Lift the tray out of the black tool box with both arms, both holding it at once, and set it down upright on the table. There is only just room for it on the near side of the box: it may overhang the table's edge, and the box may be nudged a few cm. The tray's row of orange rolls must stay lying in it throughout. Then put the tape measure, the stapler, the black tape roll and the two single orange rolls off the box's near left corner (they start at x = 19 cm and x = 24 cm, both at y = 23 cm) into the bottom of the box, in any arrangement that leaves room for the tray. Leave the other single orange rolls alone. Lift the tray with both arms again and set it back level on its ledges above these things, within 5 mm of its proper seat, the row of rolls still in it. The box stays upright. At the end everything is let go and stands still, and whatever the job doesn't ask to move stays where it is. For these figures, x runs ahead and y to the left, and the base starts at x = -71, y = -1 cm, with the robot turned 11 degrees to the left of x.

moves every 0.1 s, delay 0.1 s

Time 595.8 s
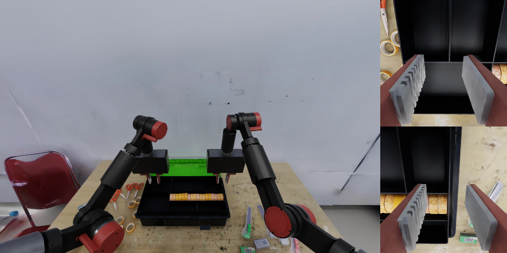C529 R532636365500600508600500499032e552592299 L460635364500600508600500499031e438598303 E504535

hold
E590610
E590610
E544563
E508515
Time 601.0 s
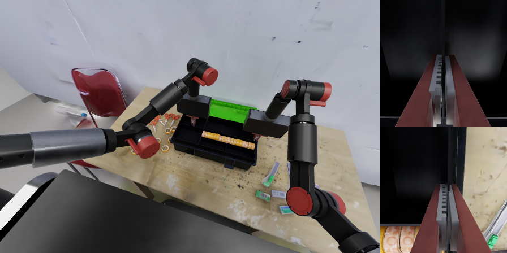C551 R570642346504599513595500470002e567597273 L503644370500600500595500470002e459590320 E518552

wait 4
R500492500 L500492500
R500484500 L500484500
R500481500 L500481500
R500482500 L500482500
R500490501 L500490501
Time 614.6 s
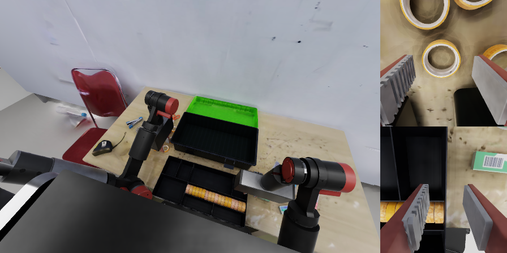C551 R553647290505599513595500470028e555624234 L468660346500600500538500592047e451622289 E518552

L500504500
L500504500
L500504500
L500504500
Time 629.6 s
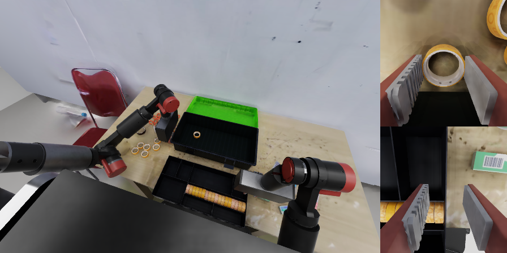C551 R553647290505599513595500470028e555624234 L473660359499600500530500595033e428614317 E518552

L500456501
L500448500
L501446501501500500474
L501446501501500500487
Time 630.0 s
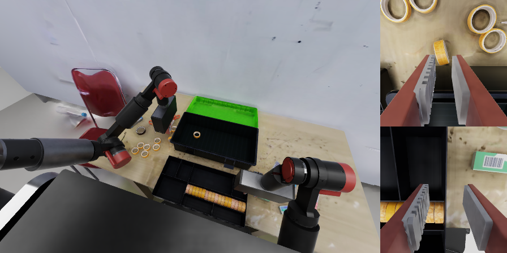C551 R553647290505599513595500470028e555624234 L473640359499600500530500595001e432609321 E518552

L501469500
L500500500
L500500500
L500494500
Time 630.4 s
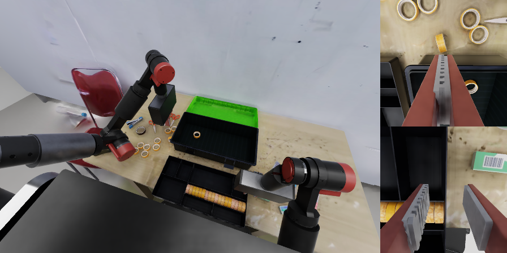C551 R553647290505599513595500470028e555624234 L474633359500600501530500595000e435604324 E518552

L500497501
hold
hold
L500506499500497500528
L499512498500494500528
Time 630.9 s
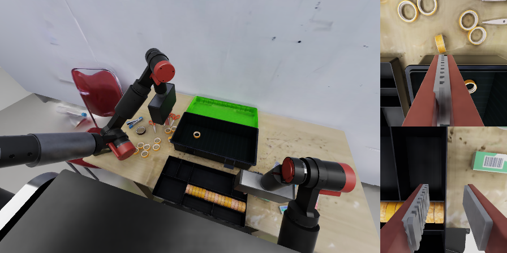C551 R553647290505599513595500470028e555624234 L474633359500600501528499596007e435604324 E518552

L499508498500497500520
L500507498500497500508
L499511499500494500500
L499514498500493500500
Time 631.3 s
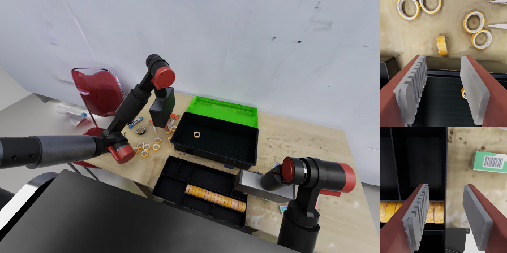C551 R553647290505599513595500470028e555624234 L473638358500600501520499598027e434607322 E518552

L499513498500494500500
L500508499499497500500
L500507499
L500509499500499500500
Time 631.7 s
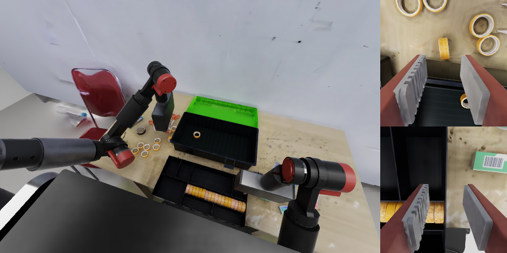C551 R553647290505599513595500470028e555624234 L473641357500600500516500599027e433610320 E518552

L500509500
L499508500500499500500
L499508500
L500507500
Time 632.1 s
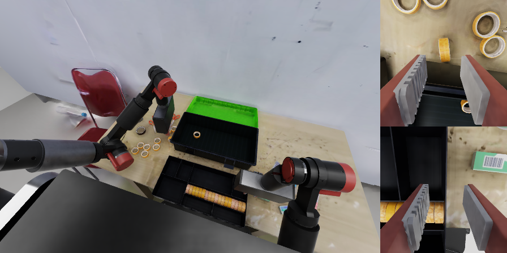C551 R553647290505599513595500470028e555624234 L473645357500600500515500599027e433611319 E518552

L500506500500499500500
L500505500
L500505500
L500505500
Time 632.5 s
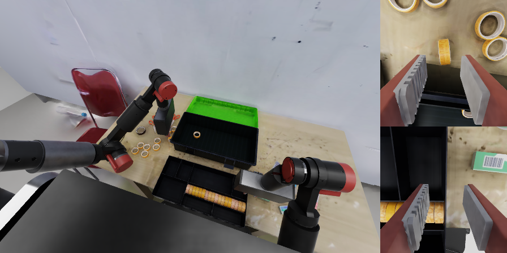C551 R553647290505599513595500470028e555624234 L474648357500600500514500599027e432612318 E518552

L500502500
L500502500
L500504500
L500504500
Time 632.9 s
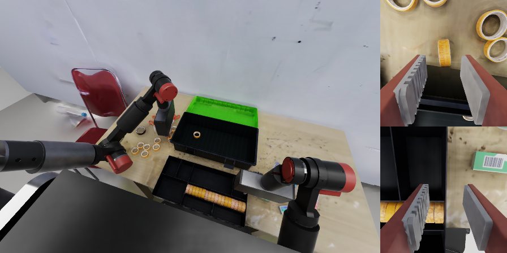C551 R553647290505599513595500470028e555624234 L474649357500600500514500599027e432613317 E518552

L500504500
L499504500
L499504500
L500504500
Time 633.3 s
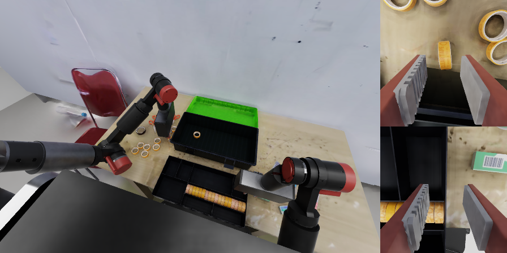C551 R553647290505599513595500470028e555624234 L473651357500600500513500599027e431614317 E518552

L500504500
L500504500
L500502500
hold
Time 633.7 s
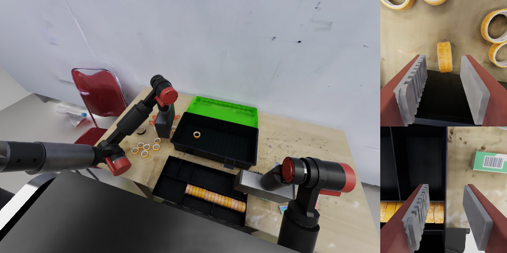C551 R553647290505599513595500470028e555624234 L473652357500600500513500599027e431614316 E518552

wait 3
L500503500500499500500
L500506500500498500500
L500507501
L499506501500498500500
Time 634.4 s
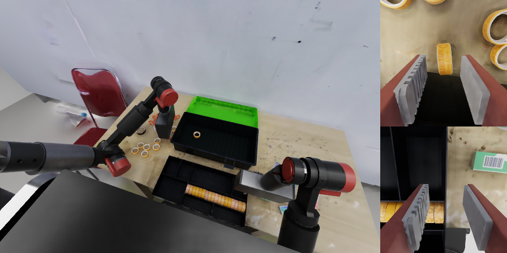C551 R553647290505599513595500470028e555624234 L473654357500600500512500599027e430615316 E518552

L500505500
L500505500
L500503500500499500500
L500503500
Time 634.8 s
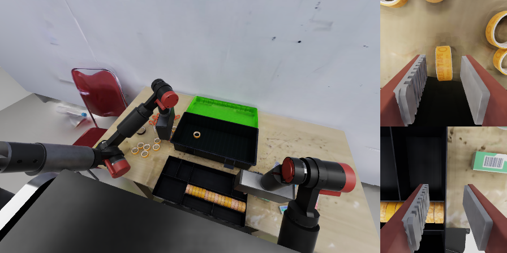C551 R553647290505599513595500470028e555624234 L473656358500600500510500599027e430616315 E518552

L500504500
L500504500
L500504500
L500504500
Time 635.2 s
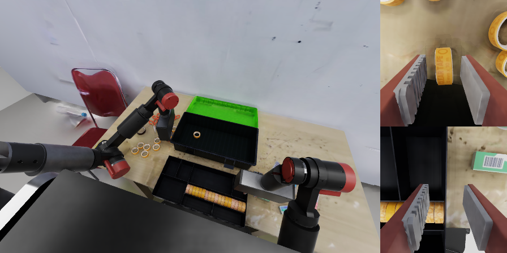C551 R553647290505599513595500470028e555624234 L473658357500600500510500600027e429617314 E518552

L500504500
L500504500
L500504500
L500504500
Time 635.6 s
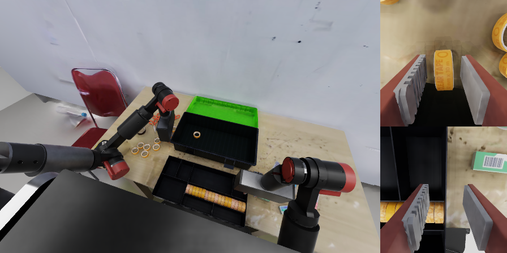C551 R553647290505599513595500470028e555624234 L473660357500600500509500600027e429617314 E518552

L500502500
hold
hold
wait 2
L500500500500500500472
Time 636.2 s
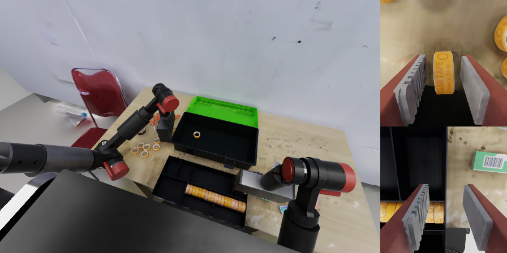C551 R553647290505599513595500470028e555624234 L473660357500600500509500600027e429617314 E518552

L500500500500500500472
L500500500500500500482
L500500500500500500488
L500500500500500500488
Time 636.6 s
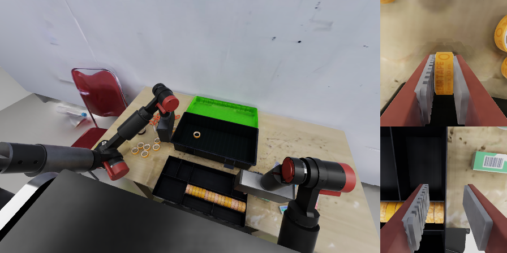C551 R553647290505599513595500470028e555624234 L473660358500600500509500600013e429616314 E518552

L500500500500500500488
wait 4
L500485500
L500471500
L500458501
L500451501
L501448501
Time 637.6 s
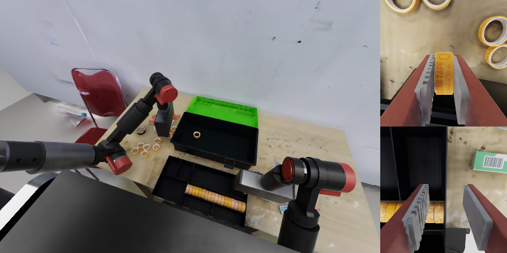C551 R553647290505599513595500470028e555624234 L473644357499600500510500600013e433611318 E518552

L500448500
L501470501
L501492501
hold
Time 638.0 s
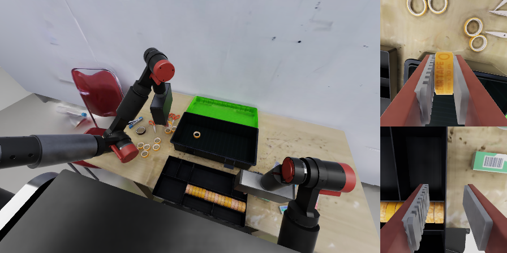C551 R553647290505599513595500470028e555624234 L473631358500600501510499599013e438605323 E518552

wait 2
L503501500e501499500
L514504502499502499490e506496500
L528508504499504499490e511492501
L538511505499505499490e516488502
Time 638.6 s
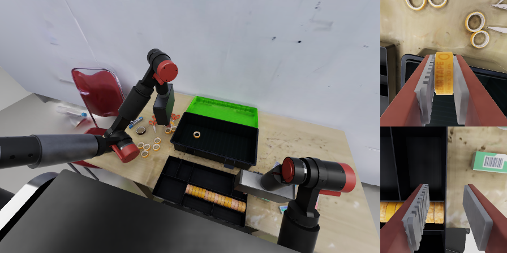C551 R553647290505599513595500470028e555624234 L479633359500600499512501599013e440603323 E518552

L544514505499506499490e519485501
L548517504499507499490e522483501
L547518503499507500490e523481500
L544519502500506500490e522480499
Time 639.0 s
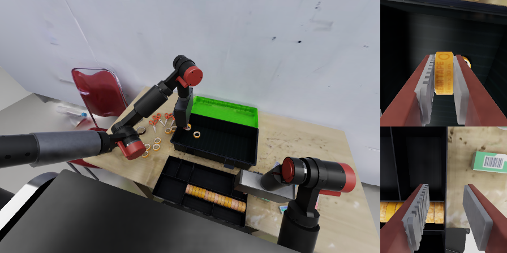C551 R553647290505599513595500470028e555624234 L499641361501600497522503598013e449596323 E518552

L539518502501505500490e520482498
L531517502502504500490e518483497
L524514502502504500490e515486497
L517510501501503501490e512488498
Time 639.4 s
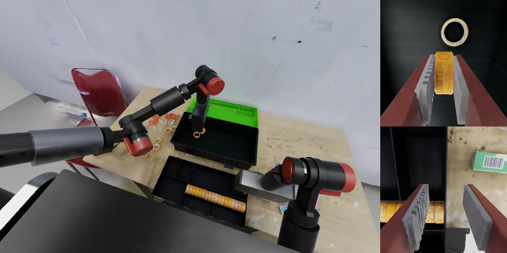C551 R553647290505599513595500470028e555624234 L514649362500600499529501596013e457589322 E518552

L509506501e507492499
L503501501e502498500
hold
hold
